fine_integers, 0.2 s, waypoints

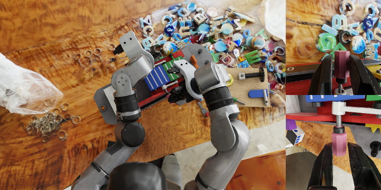R 280 -86 108, -16 50 -85, 40 -76 -52, 18. L 422 0 105, 55 -10 -83, 45 -80 39, 18. Camera 117 -2 846, 23 1 -97, 4 -100 0
27957,-8619,10799,-25239,-5925,592,1760,42173,4,10546,26443,8260,7497,1768

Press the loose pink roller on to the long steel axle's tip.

28317,-8509,10825,-25226,-5861,588,0,41943,-228,10452,26416,8247,7350,0
